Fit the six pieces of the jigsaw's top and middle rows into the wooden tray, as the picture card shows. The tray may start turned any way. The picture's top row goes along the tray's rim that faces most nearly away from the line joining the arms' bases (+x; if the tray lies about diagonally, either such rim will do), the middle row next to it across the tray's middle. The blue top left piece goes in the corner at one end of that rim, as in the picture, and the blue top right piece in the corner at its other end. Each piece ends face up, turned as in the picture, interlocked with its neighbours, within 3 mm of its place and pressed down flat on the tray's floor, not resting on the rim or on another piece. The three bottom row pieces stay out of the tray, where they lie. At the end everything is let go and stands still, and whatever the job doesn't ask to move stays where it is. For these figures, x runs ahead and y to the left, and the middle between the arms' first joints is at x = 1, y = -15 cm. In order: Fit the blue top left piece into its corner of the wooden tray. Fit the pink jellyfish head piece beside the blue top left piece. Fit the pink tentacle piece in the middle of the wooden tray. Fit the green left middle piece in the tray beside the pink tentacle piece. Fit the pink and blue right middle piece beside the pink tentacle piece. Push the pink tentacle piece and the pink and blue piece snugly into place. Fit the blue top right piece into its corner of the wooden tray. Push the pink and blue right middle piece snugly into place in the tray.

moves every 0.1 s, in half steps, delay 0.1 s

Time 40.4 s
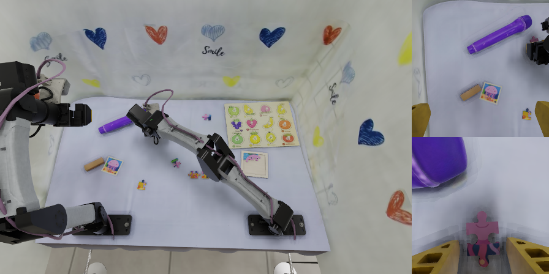C562 R449727381490585552598498521041 L401655347500589546600500501094

R501508498
hold
hold
hold
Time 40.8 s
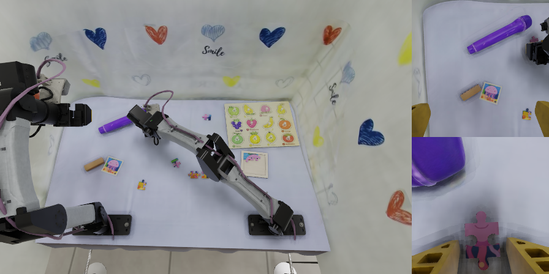C562 R449728381491585552598498521041 L401655347500589546600500501094

hold
hold
R502500497498498499486
R501498498498498499486
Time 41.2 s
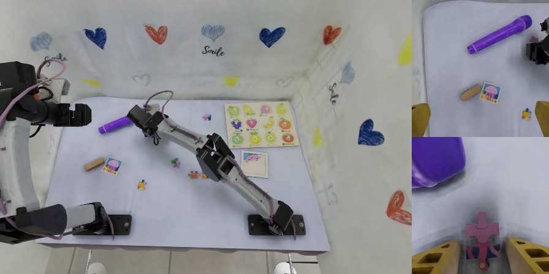C562 R449728381490584553598498521034 L401655347500589546600500501094

R504500498497498498489
R506500497497500498495
R506498497497500498495
R506498497497498498495
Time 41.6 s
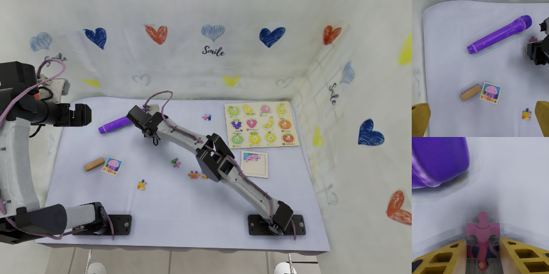C562 R449728381490584553598499521028 L401655347500589546600500501094

R506500497497498498505
R505500496
R503498495
R503484495
R501470494
R518452489496502500500
R530438487496506502500
R550438480498508503500
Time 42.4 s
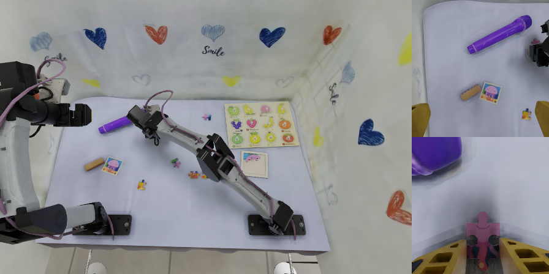C562 R452728378494587549597494522028 L401655347500589546600500501094

R564438477500510507500
R567438483505512515500
R531438506511510520500
R524442511512510523500
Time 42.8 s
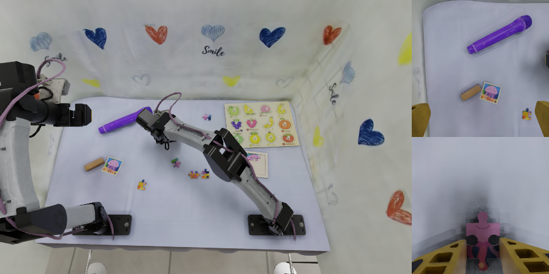C562 R468726369503591542597488519028 L401655347500589546600500501094

R526450508512510523500
R549460491510510519500
R530454503511510520500
R526448508513510521500
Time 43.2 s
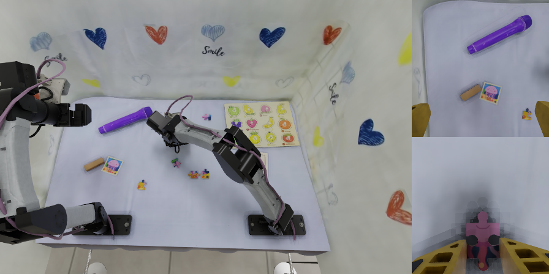C562 R478725365504592540598489517028 L401655347500589546600500501094

R528450507513510521500
R551460492511510518500
R534460501511508518500
R532458504512510519500
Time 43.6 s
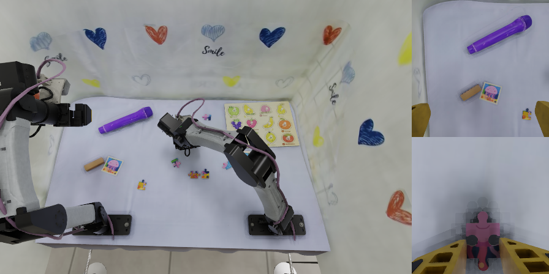C562 R488724361504592539599490513028 L401655347500589546600500501094

R535460504512510519500
R552466493509510517500
R534464501509508517500
R533464503511508518500
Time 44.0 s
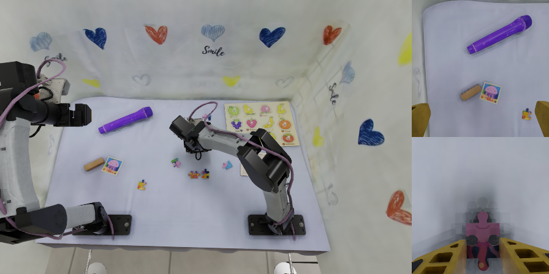C562 R499723357505593537599491510028 L401655347500589546600500501094

R537468500509508517500
R557472489508508514500
R537470500509508512500
R534470501511506513500
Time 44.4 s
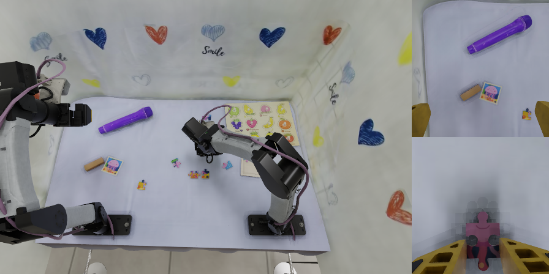C562 R509722352505593535600493506028 L401655347500589546600500501094

R539472497509506512500
R561478486506506510500
R542474499507506511500
R540474498507504511500
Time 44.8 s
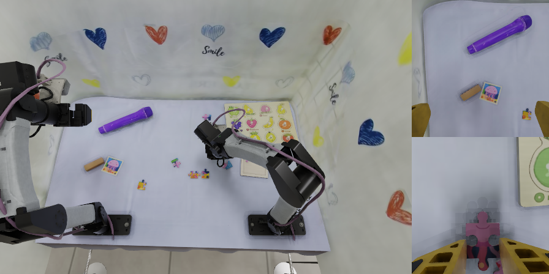C562 R519721348505594534600494502028 L401655347500589546600500501094

R545480494508504509500
R563484483505504507500
R544480495507504508500
R541480496507504508500
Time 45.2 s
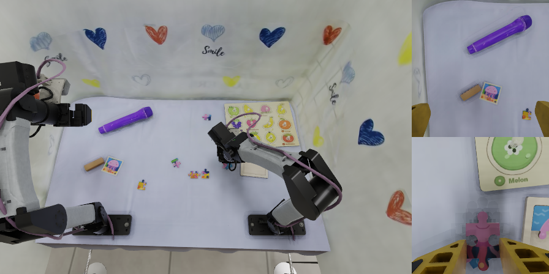C562 R529720344505595532600495499028 L401655347500589546600500501094

R548484493507502508500
R565486484505504507500
R544484491506502506500
R536486498506502506500
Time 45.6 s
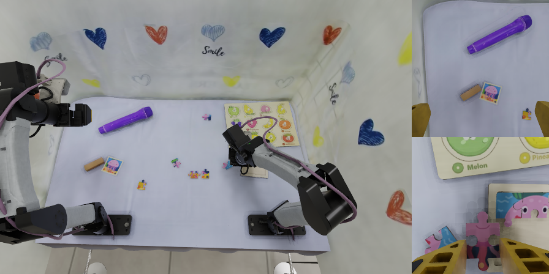C562 R540719340505595531600496495028 L401655347500589546600500501094

R531492499504500505500
R537496496504502505500
R533492498507502504500
R518488505509500505500
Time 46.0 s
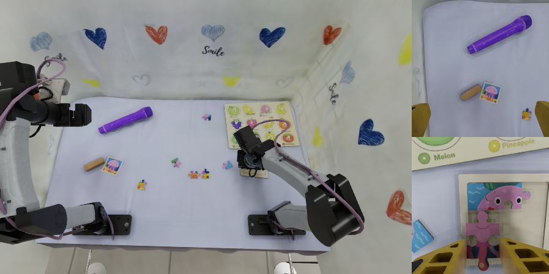C562 R546720337506596528600496493028 L401655347500589546600500501094

R512492511507500504500
R510496515507500504500
R511498513507502504500
R511500513507502504500
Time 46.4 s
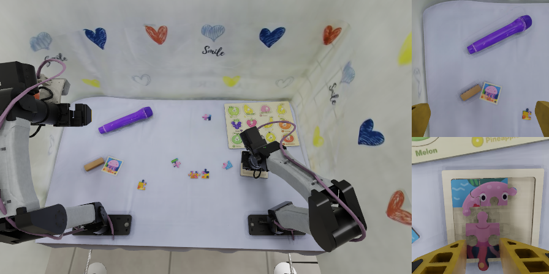C562 R549721336506596527600496492028 L401655347500589546600500501094

R509496517509502505500
R508496518509502505500
R504494521510500506500
R499490522512500507500
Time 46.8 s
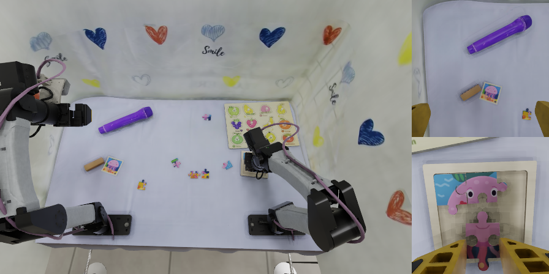C562 R552723335506597524599496491028 L401655347500589546600500501094

R496488523513500505500
R492486526513500505500
R492486526513500505500
R492486526513500505500
R492486526514500503500
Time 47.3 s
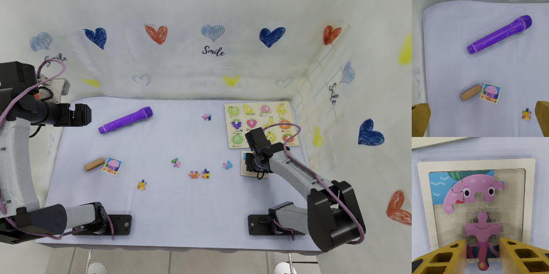C562 R552723335506597524600496491028 L401655347500589546600500501094

R494488522512500502500
R497490517510500503500
R499494511506500501500
R500498504
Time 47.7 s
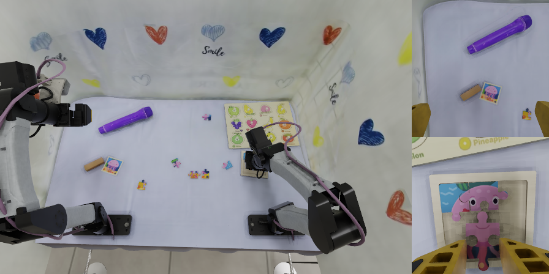C562 R551721338504596529600499491028 L401655347500589546600500501094

hold
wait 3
R504508500
R505514503500498500500
R505518503500496500500
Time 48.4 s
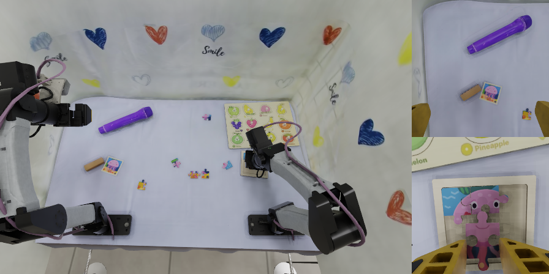C562 R551722338504595530600499491028 L401655347500589546600500501094

R504518505
R502516504
R501516503
R502516501
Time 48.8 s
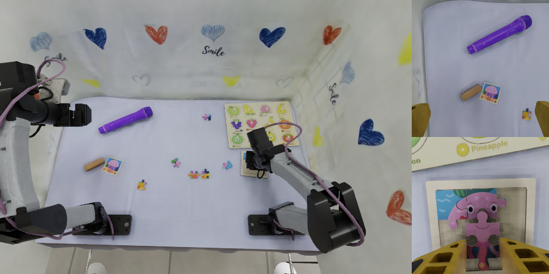C562 R552723339504595531600499492028 L401655347500589546600500501094

R500518500
R500514500
R498510499
R498508499
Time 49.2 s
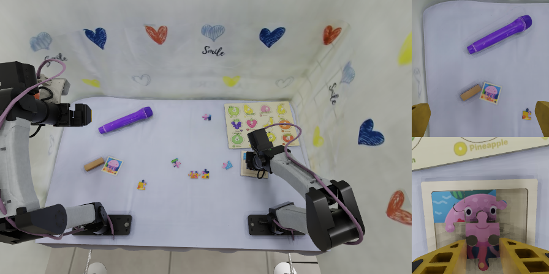C562 R553725339504595531600498492028 L401655347500589546600500501094

R499508497
R499508497
R499506497
R499504497
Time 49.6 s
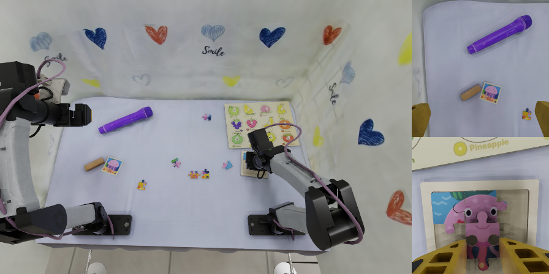C562 R553725339503595530600499492028 L401655347500589546600500501094

hold
hold
hold
R500500500500500500514
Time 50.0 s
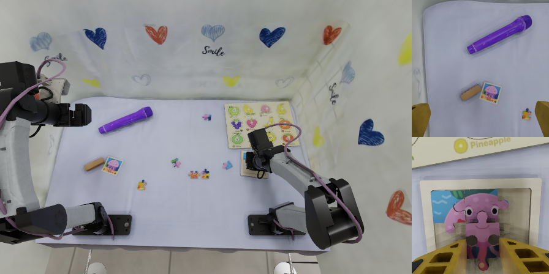C562 R552725339503595530600499493028 L401655347500589546600500501094

R500500500500500500505
hold
hold
hold
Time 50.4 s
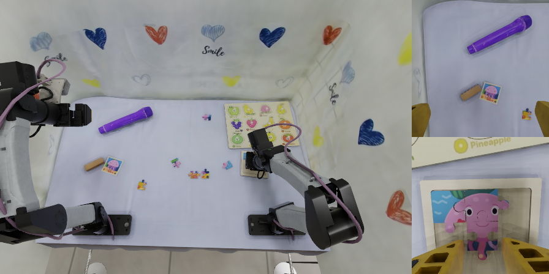C562 R552725339503595530600499493033 L401655347500589546600500501094

hold
R500486500
R500472500
R479462500496492500500
R456452505495484501500
R429458508494480503511
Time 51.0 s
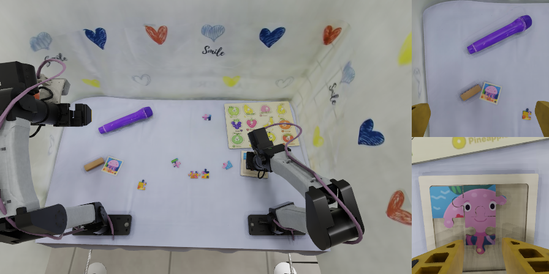C562 R551722339503596529600499495033 L401655347500589546600500501094

R414476501490480501511
R415490495487484499507
R417494496487488499500
R415490500490490501500
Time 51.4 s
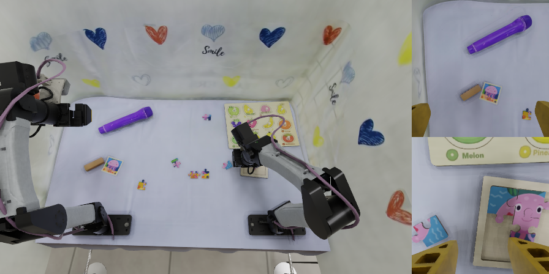C562 R537721339499597523600498509044 L401655347500589546600500501094

R414488501491490499500
R411490502491490499500
R411490502491490499500
R413492499491490499500
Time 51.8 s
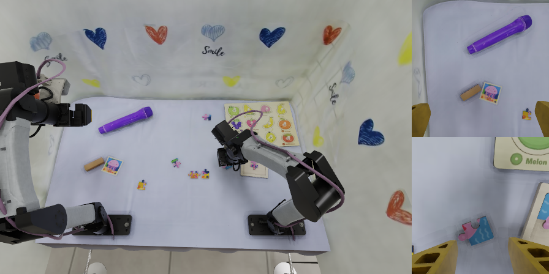C562 R522721340498598519598499518044 L401655347500589546600500501094

R414490497491488499500
R412492496489488499500
R414492497489488499500
R412494496489488496500
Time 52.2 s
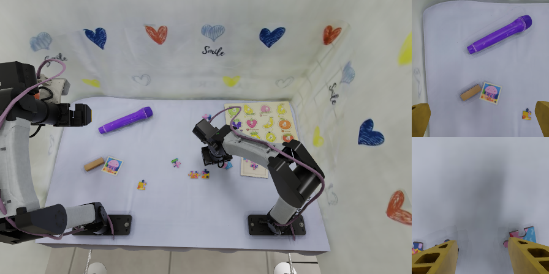C562 R507720341496599515596500526044 L401655347500589546600500501094

R414494493489486496500
R417494492487486495500
R418494490488486493500
R418496490488486493500
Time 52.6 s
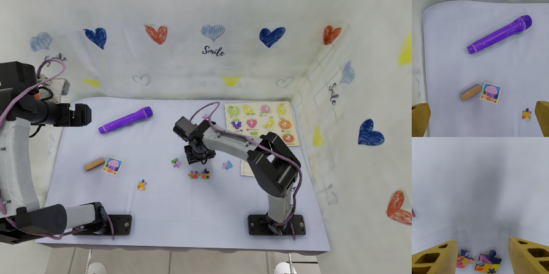C562 R492720342496599511594500534044 L401655347500589546600500501094

R425498487488486493500
R437500485486484492500
R451502486487484490500
R462502485487486490500
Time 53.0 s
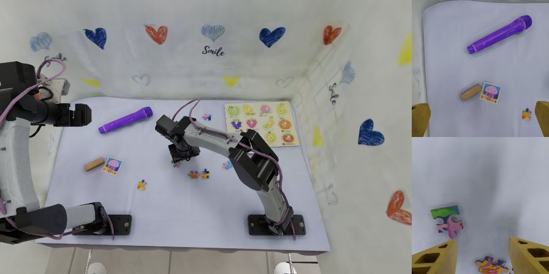C562 R479721342496600507591501541044 L401655347500589546600500501094

R470504483490486490500
R483502481492490491500
R487506483492490491500
R490508485492490493500
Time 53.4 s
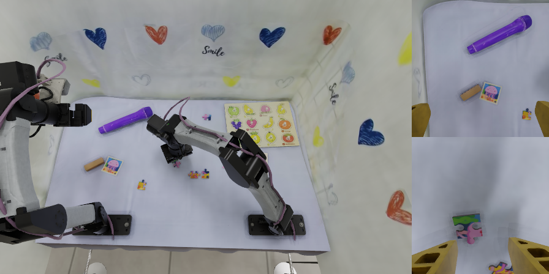C562 R475721342498600504589500546044 L401655347500589546600500501094

R488512489492488493500
R489514487492488493500
R486512488492488493500
R486512488492488493500
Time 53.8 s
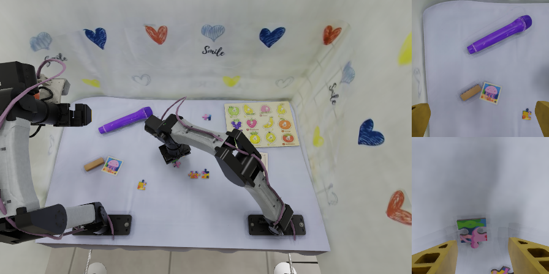C562 R473724342499600501587500549044 L401655347500589546600500501094

R492506486494490494500
R496502486496494495500
R499500486496496495500
R499500486496496495500
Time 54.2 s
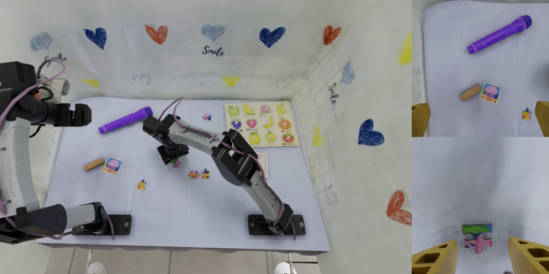C562 R472725342500600500586500552044 L401655347500589546600500501094

R498500487496496495500
R498500487
R499500490
R502500492
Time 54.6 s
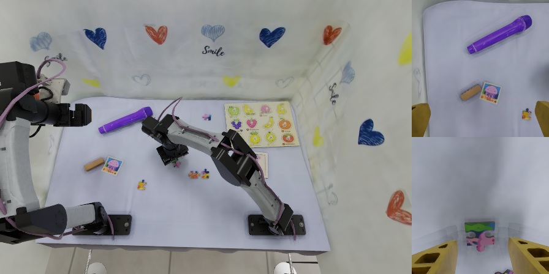C562 R472724341501600499585500553044 L401655347500589546600500501094

hold
hold
hold
hold
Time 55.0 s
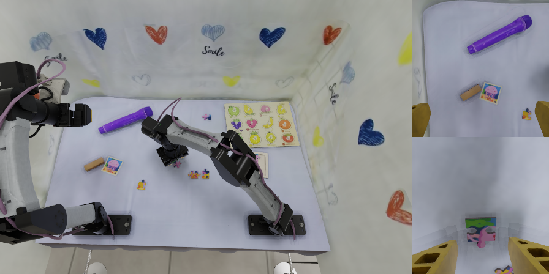C562 R472724340502600498585499553044 L401655347500589546600500501094

hold
R499510502502502501496
R497516501
R497522501
R501524498
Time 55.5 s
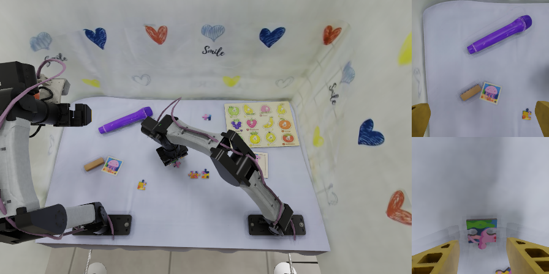C562 R471725340501600499585500553041 L401655347500589546600500501094

R505528496
R505530496
R502528497
R501522498
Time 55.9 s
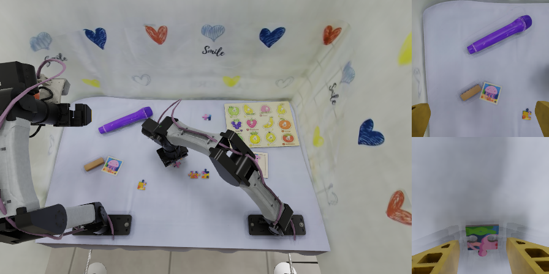C562 R472727340501600499585500553041 L401655347500589546600500501094

R501516498
R502512497
R504510498
R505510496
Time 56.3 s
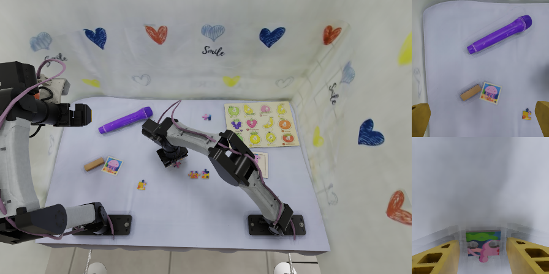C562 R471728340501600499585500553041 L401655347500589546600500501094

R505510496
R504508498
hold
hold
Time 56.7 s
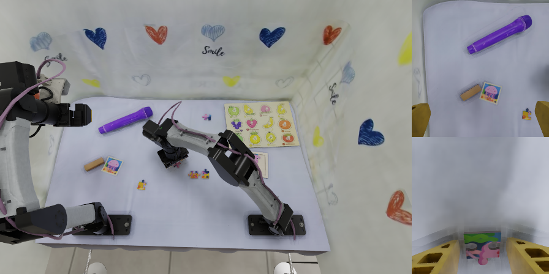C562 R472729340502600498585500553041 L401655347500589546600500501094

hold
R500500500500502500486
R501500498500502500486
R503500499500502500489
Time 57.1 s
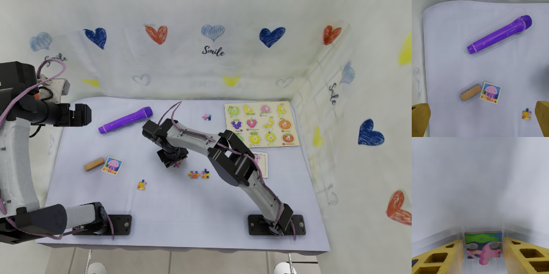C562 R472729340501600499585500552028 L401655347500589546600500501094

R502500501500500500495
R503500499500500500495
R503500499498500499495
R503500499498500499505
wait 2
R500486500
R500472500
R514450499502486501500
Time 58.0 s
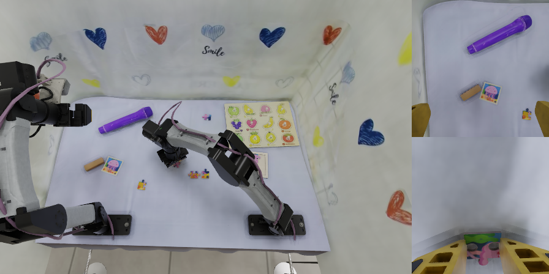C562 R472729340502600498585499552028 L401655347500589546600500501094

R527430502507472504500
R551430504509466508500
R569428505510464510500
R577438514513464514500
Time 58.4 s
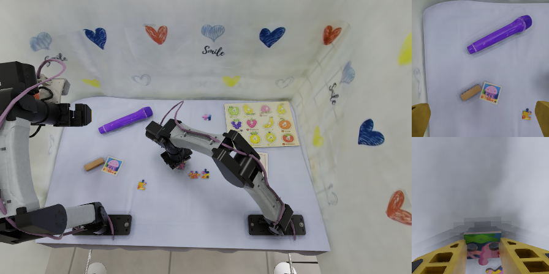C562 R480725336504600497578499563028 L401655347500589546600500501094

R575452522514466515500
R574466519514464515500
R568470518514462515500
R539470520514470515500
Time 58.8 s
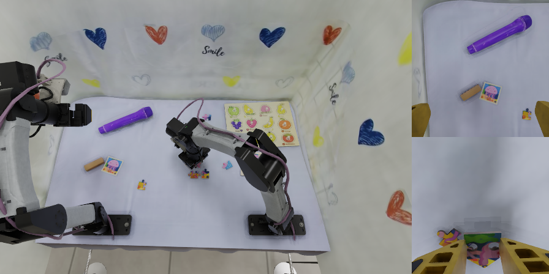C562 R496723336501600499569500573028 L401655347500589546600500501094

R538468522514470515500
R545470519513468517500
R565474514512466516500
R547472515511474513500
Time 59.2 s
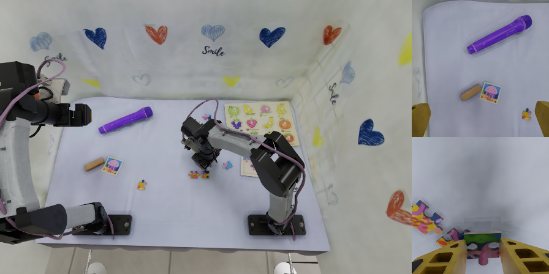C562 R507722337499600501559500581028 L401655347500589546600500501094

R542470515512472516500
R545474514512468516500
R562476508509464517500
R546474512508472514500
